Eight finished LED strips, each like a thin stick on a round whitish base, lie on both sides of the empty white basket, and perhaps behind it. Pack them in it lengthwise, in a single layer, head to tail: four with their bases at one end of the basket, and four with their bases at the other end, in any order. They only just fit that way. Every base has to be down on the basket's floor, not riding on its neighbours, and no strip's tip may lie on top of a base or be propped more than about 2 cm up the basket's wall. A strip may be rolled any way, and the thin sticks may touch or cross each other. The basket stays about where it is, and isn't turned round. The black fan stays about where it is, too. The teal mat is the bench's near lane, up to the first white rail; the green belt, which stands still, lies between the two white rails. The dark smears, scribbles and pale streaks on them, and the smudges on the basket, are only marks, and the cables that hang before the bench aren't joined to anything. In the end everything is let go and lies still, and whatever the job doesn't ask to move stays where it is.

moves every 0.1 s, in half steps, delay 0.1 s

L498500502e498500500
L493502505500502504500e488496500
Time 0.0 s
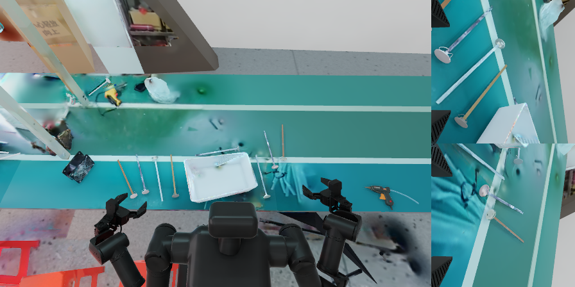C559 R629793365472560575594500535108e608773244 L403795343531556577593501462108e435776231

L487504510499506510500e476492501
L480506514498508516500e462486501
L473510519498510520500e451482504
L471512525497514524500e441476507
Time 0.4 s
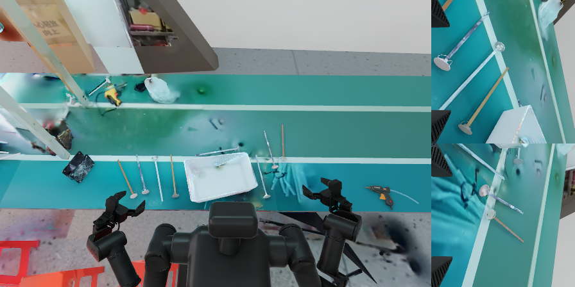C559 R629793365472560575594500535108e608773244 L400796346529559575591509458108e429775232

L466512532495518528500e430470511
L465514536494520532500e423462517
L467514540496522534500e421456520
L469516542496526534500e418450528
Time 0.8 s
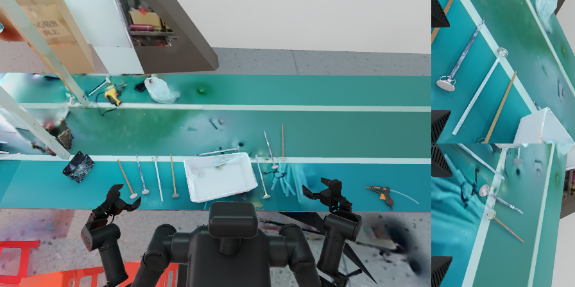C559 R629793365472560575594500535108e608773244 L393797353525566571581526447108e415768235

L470516549495530538500e415442538
L473516553495534540500e416436546
L483518554495536540500e419430554
L487520555495538540500e426426563
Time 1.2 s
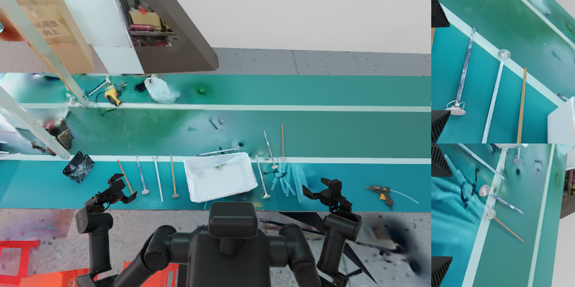C559 R629793365472560575594500535108e608773244 L387799366520574564553547429108e397754245

L496524552493542537500e432422574
L502526551491544537500e441418583
L506530549491548537500e450418591
L515530544491550537500e464420598
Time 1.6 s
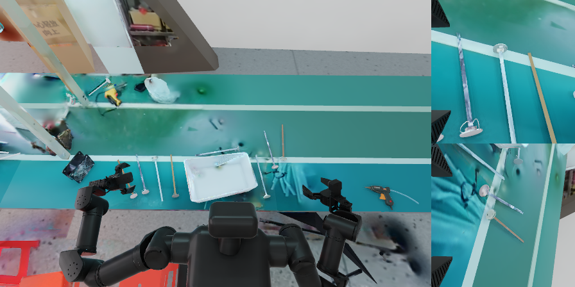C559 R629793365472560575594500535108e608773244 L387802377518581556519553418108e385740259

L517532538490550535500e475422602
L524534533488552531500e489424607
L525534527488552529500e500430611
L528534520486552529500e513436608
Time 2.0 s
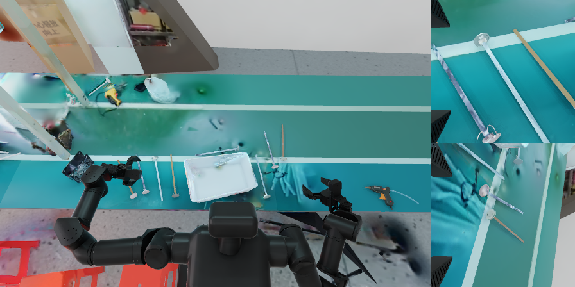C559 R629793365472560575594500535108e608773244 L392807386517588545474548416108e381724280

L532532516485552526500e525444610
L527526511485550526500e535448607
L527524507483548522500e544456602
L528524499481544520500e551464595
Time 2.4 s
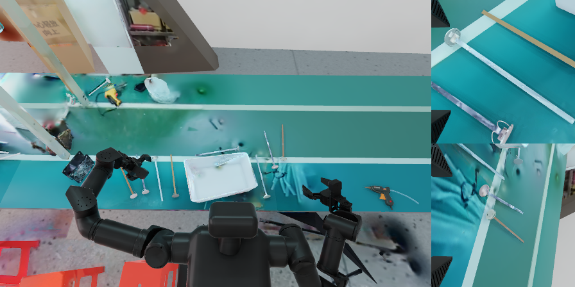C559 R629793365472560575594500535108e608773244 L400812390515594530437533429108e386713302

L526520499483542520500e556470588
L525516495484540518500e559476580
L523512495482536516500e560484572
L521510495484532516500e559490564
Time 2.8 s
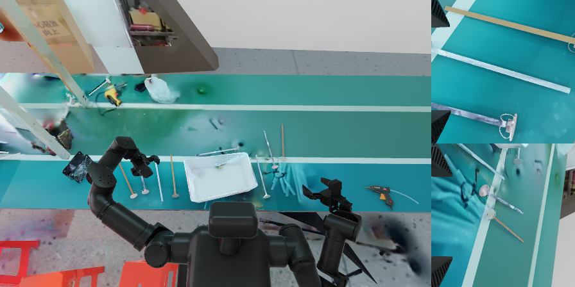C559 R629793365472560575594500535108e608773244 L407814390510598515415516449108e397706320

L521506497486528512500e554492553
L519504494487524510500e551496545
L513502496489520511500e544498536
L511502495491516509500e535498527
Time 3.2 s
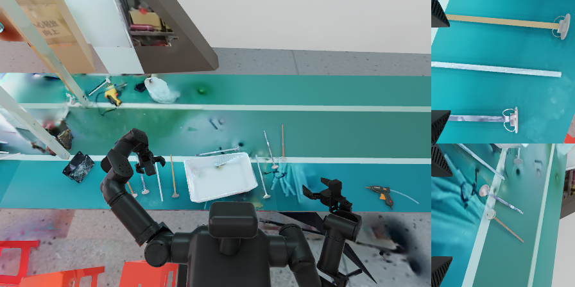C559 R629793365472560575594500535108e608773244 L412815389504600504406505466108e408705330

L506500497493512505500e526500519
L502502498496506503500e515500510
Le505500505
hold
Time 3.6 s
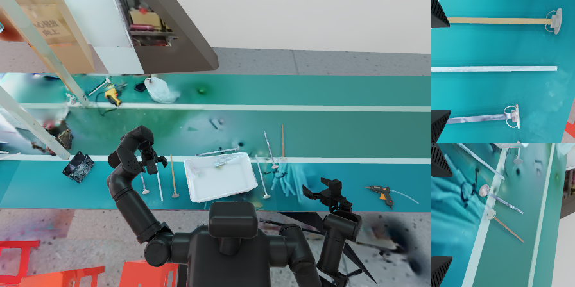C559 R629793365472560575594500535108e608773244 L413815389500600500404500473108e413705334

hold
hold
hold
L500510498500500500460
L500518496500500500460
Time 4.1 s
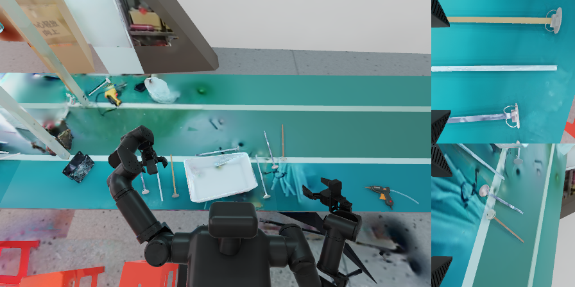C559 R629793365472560575594500535108e608773244 L413815389500600500404500472106e413705334

L502520496500500500460
L502518498500500500460
L502518498500500500460
L502516500500500500465
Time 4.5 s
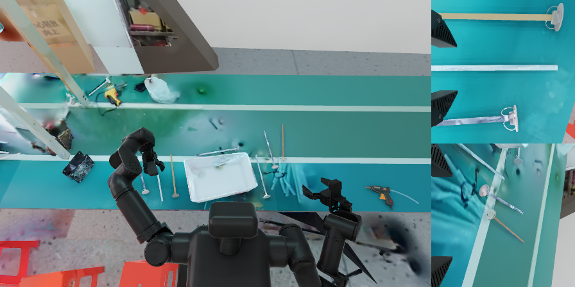C559 R629793365472560575594500535108e608773244 L413820388500600500404500472051e413707335

L502514502500500500477
L502512502502500500490
L502510502
L502508498
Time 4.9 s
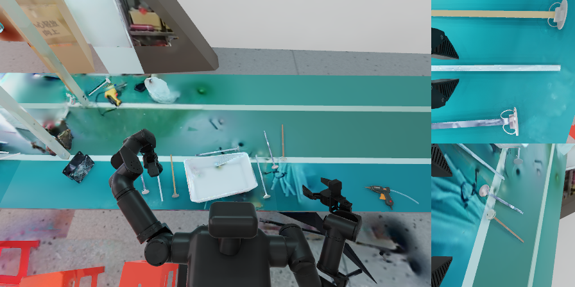C559 R629793365472560575594500535108e608773244 L414822388499600500404499472029e414708335

L502508500
L502510500
L502510500
L502508502
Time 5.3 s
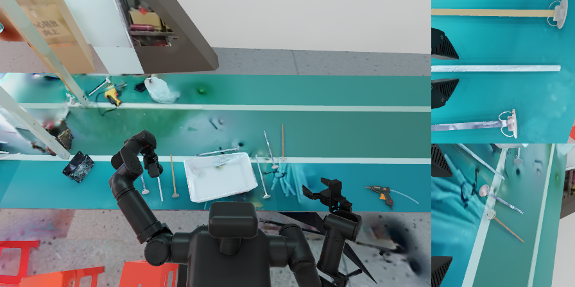C559 R629793365472560575594500535108e608773244 L414824387500600500404500472028e414709335

L502508502
L502508502
L502506502
L501506504
